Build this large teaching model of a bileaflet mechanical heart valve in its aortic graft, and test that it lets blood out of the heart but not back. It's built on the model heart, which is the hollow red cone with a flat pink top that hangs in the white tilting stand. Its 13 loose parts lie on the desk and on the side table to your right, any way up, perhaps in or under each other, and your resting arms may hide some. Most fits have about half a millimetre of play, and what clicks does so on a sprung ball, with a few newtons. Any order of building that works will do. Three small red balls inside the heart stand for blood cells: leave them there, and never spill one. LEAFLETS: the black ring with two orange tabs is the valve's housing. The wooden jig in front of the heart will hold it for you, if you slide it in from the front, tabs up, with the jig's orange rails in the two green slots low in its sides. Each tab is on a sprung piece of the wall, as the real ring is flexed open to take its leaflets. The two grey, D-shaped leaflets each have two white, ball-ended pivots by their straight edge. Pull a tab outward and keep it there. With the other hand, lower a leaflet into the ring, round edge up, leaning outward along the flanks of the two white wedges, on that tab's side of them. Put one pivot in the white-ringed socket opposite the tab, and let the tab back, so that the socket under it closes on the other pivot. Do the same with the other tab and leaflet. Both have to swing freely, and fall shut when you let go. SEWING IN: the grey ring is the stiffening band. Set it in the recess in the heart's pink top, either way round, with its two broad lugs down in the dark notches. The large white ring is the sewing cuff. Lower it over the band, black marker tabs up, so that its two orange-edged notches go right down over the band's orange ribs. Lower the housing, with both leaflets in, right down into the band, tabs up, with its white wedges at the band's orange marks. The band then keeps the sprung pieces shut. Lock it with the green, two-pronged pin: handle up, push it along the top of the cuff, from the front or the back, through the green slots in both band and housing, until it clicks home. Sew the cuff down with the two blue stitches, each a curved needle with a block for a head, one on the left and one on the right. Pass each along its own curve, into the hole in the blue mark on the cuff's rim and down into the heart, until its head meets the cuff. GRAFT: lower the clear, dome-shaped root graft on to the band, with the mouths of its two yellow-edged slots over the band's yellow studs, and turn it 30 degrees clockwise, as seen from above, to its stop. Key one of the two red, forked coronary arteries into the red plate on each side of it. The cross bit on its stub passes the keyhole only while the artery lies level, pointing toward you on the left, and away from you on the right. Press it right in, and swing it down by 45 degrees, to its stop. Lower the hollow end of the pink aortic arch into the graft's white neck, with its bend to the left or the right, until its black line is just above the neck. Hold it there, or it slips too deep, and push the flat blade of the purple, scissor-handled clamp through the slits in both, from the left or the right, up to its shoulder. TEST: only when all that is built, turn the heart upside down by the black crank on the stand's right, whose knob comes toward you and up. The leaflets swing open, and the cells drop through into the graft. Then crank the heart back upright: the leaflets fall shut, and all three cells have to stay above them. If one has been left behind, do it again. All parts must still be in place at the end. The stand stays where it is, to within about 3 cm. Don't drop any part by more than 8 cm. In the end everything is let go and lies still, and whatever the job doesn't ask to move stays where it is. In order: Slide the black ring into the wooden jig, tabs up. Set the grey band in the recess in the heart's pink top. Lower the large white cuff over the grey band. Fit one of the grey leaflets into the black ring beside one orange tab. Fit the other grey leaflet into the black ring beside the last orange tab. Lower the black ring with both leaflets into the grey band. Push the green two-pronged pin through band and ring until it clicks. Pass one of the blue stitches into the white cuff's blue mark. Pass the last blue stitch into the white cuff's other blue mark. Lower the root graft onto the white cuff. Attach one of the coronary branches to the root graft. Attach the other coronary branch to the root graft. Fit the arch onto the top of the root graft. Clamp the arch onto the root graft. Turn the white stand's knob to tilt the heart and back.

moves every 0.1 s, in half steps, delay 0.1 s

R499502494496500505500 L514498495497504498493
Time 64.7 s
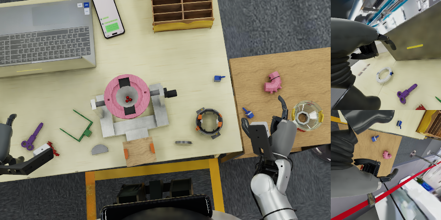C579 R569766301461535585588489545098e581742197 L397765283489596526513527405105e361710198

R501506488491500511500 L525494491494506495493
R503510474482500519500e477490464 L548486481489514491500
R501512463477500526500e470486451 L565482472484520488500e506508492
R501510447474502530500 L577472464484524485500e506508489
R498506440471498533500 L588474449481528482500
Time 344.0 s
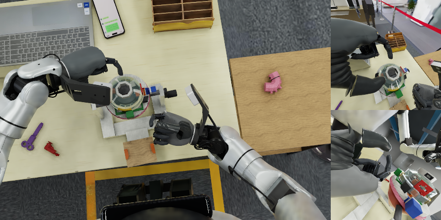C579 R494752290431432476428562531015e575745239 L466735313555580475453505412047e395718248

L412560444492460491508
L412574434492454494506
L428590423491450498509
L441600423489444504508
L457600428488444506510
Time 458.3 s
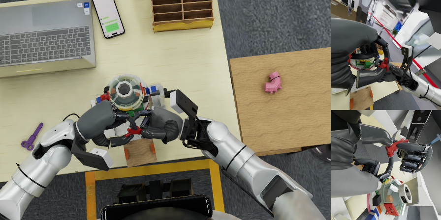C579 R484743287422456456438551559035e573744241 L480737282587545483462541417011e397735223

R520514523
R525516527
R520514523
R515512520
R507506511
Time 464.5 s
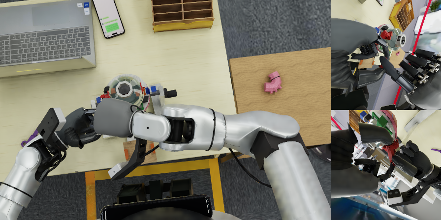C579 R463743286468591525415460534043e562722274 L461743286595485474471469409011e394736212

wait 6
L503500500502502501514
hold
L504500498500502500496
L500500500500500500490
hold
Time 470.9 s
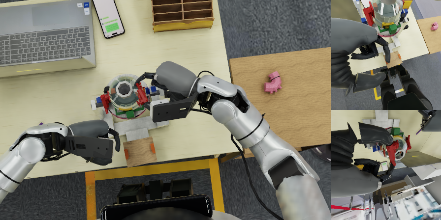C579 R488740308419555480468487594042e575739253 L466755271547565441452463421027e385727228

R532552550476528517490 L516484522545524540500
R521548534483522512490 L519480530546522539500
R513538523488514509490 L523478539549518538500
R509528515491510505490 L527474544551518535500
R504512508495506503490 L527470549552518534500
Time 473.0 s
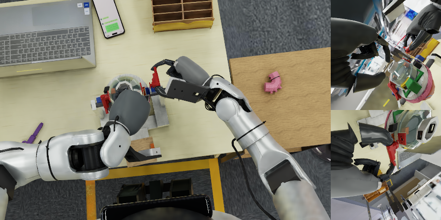C579 R495752320408539491491501600042e576739251 L477740298461577551434515427027e405715256

R503504500e550462547
R508504503e548454553
R515506510e548446558
R519506512e539448554
R515508510
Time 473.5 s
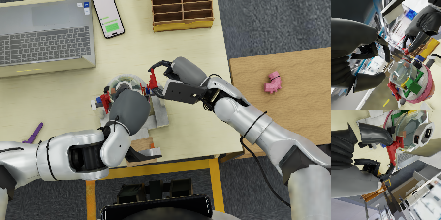C579 R494751319409540489488500599042e583733260 L477740298462577551434515427028e405715256

R515510507
R512510504e518476522
R506506502e512478520
R503506500
R503504500
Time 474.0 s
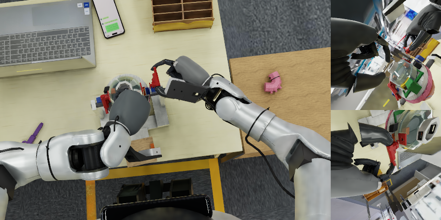C579 R495752320409540491490500600042e586729263 L477740298462577551434515427028e405715256

R503504500
hold
hold
hold
hold
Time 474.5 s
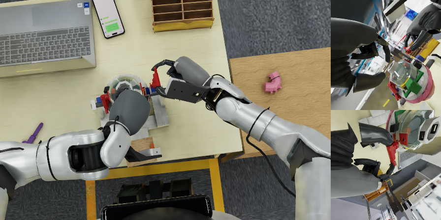C579 R496752320409540491491501600042e586729264 L477740298462577551434515427028e405715256

R491510498
R482518496
R475514493
R476508491
R487506495
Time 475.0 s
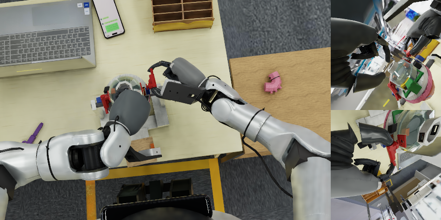C579 R492754319409540491491501600042e583730264 L477740298462577551434515427028e405715256

R495506496
R498504499
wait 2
R501504498
hold
Re496508492
Re498506493
hold
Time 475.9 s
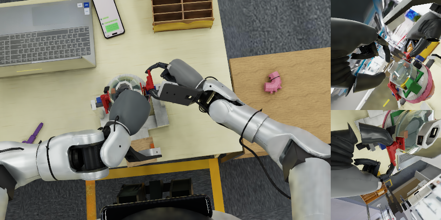C579 R491755319409541491490501600042e582731263 L477740298462577551434515427028e405715256

hold
hold
hold
hold
hold
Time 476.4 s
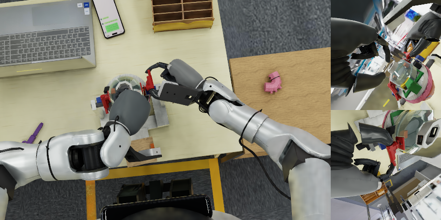C579 R491755319409540491491501600042e582731263 L477740298462577551434515427028e405715256

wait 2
R497500500503498500490
R495500503504496498490
R495498503504496498490
R495496503506496499490
R496498502
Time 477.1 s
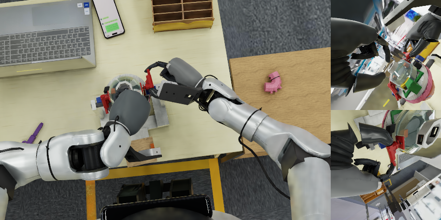C579 R491755319409541490489499599042e581730264 L477740298462577551434515427028e405715256

hold
hold
hold
R497500498
R498500496
R498500496
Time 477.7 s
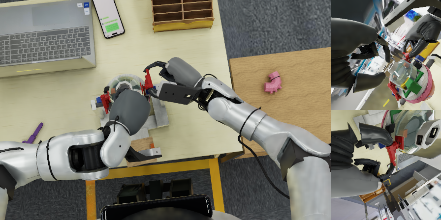C579 R490755319410542490488498599042e581730264 L477740298462577551434515427028e405715256

R497500498
R495500496
R495500496
R495500496
R495500496e493508492
R494500495e492510491
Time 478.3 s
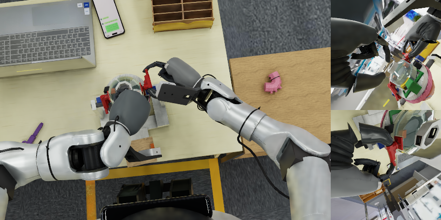C579 R490755319410542490488497599042e580730264 L477740298462577551434515427028e405715256

R500500500
hold
hold
hold
hold
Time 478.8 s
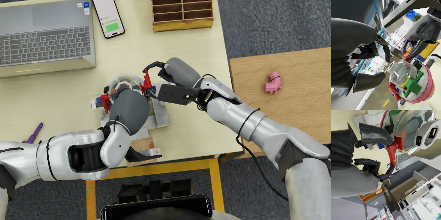C579 R490755319410542490488497599042e580731263 L477740298462577551434515427028e405715256

R502500501
R503500500498498499490
R502500501
hold
hold
hold
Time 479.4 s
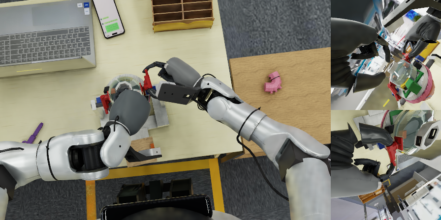C579 R490755319410542489487498599041e580731264 L477740298462577551434515427028e405715256

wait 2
R498500499
hold
R497500498500502500490
R495500496
R495500493
R494500495
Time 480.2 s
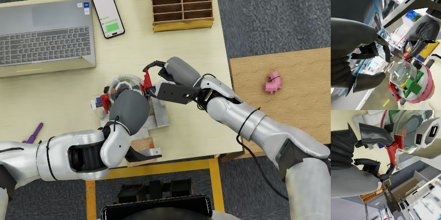C579 R490755320410542490488498599041e580731264 L477740298462577551434515427028e405715256

R492500494
R492500494
R500500500
hold
hold
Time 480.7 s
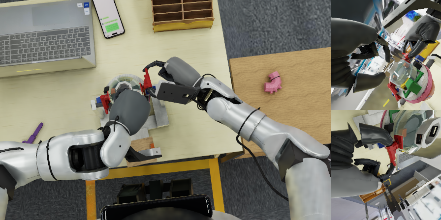C579 R490755320410542490488498599041e580731264 L477740298462577551434515427028e405715256

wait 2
R500498497
R502498494499500502490
R504500495
R501502498
hold
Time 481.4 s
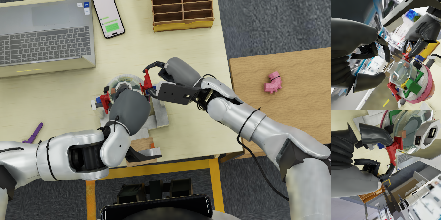C579 R490754319410542490488499599041e580731263 L477740298462577551434515427028e405715256

hold
R501500498
R501502498
hold
R501500498
R498500499
hold
R496500499
R494500498
R494500498
R492500497
R500500500
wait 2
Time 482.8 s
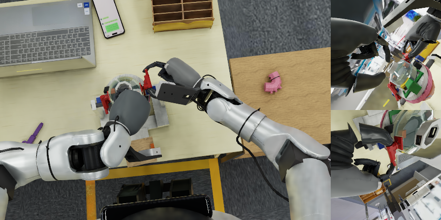C579 R490755319410542490489499599041e580731263 L477740298462577551434515427028e405715256

hold
hold
hold
R503500500500500497490
hold
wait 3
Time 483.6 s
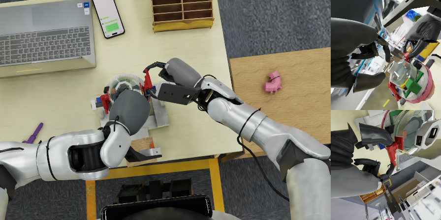C579 R490755319410542490488499599041e580731263 L477740298462577551434515427028e405715256

hold
R500502500
R498502499
R496500499
R496500499
R496500499
R496500499
R496500499
R494500498
R494500498
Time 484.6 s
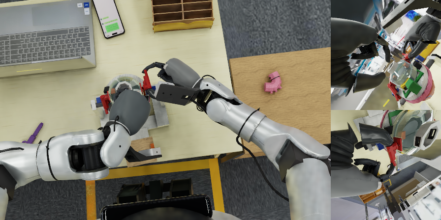C579 R489755319410543490488499599041e580731263 L477740298462577551434515427028e405715256

R496500499
R496502499
R496502499
R496500499
R494500498
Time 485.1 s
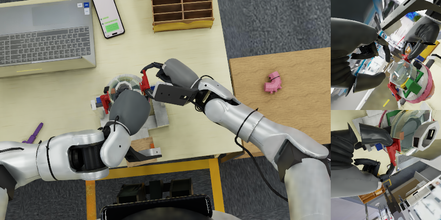C579 R488755319410543490489499599041e579731263 L477740298462577551434515427028e405715256

R494500498
R500500500
hold
R501500498
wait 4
R500500500496500499490
R501500498488500499490
R501500498487498497490
R501500498485498496490
R500500500481500495490
R500500500479500494490
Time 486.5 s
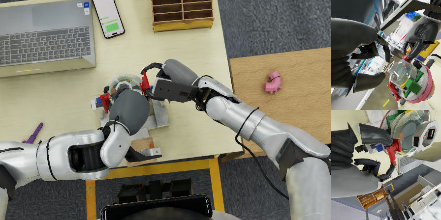C579 R488755318411544485488510599041e580731264 L477740298462577551434515427028e405715256

R500500500479500494490
R500500500477500494490
R500500500477500494490
R500500500479500494490
R500500500479500494490
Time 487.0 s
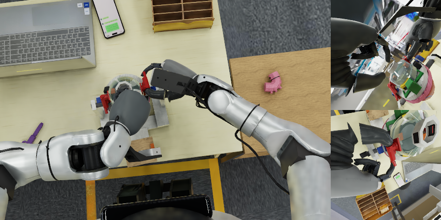C579 R489756318414544476489531594041e581729266 L477740298462577551434515427028e405715256

R500500500477500494490
R500500500477500494490
R500500500478500496490
R500500500478500496490
R500500500479500494490
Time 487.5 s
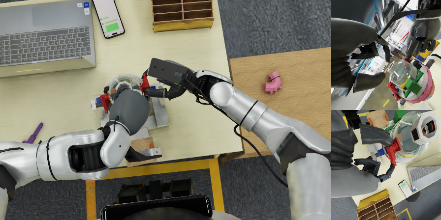C579 R489756317416543466491550586041e580728267 L477740298462577551434515427028e405715256

R500500500479500494490
R500500500481500495490
R500500500484500495490
R500500500485500496490e502480520
R500500500487500497490e504476521
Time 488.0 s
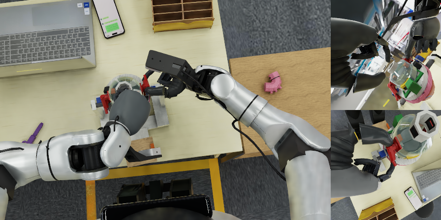C579 R489756317418540459494565576040e579726269 L477740298462577551434515427028e405715256

R502500501491498495490
R500500500492500497490
R500500500491500498490
hold
Re501490508
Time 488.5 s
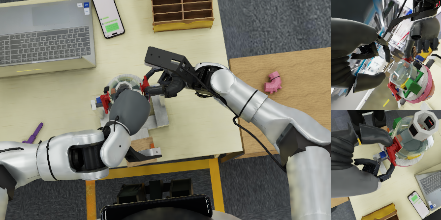C579 R489757317419538456495571570040e579723272 L477740298462577551434515427028e405715256

Re502492507
hold
hold
hold
hold
